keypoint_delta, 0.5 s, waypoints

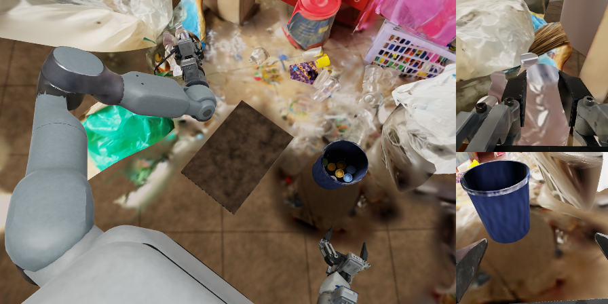R 357 974 31, 42 44 79, 88 0 -47, 101. L -144 911 669, -21 27 94, 97 -8 24, 27. Camera 1193, 0 96 28, 100 0 0

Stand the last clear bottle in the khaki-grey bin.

R500500500 L501539500473504493527499506
